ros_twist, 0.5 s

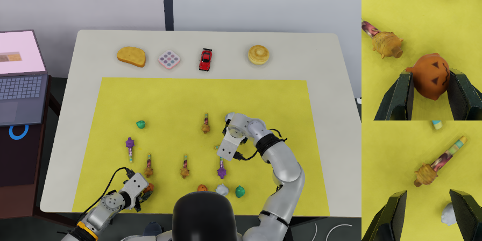R 351 -144 62, 14 -8 -99, 49 87 0, 46. L 197 144 25, 44 -57 -69, -77 -64 3, 28. Camera -10 42 972, 43 -1 -90, -2 -100 0

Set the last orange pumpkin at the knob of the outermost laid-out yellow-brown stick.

right_twist: {linear: {x: 0.000, y: 0.000, z: 0.000}, angular: {x: 0.00, y: 0.00, z: 0.00}}
right_gripper: {position: 0.046}
left_twist: {linear: {x: 0.001, y: 0.000, z: -0.004}, angular: {x: 0.00, y: 0.00, z: 0.00}}
left_gripper: {position: 0.000}
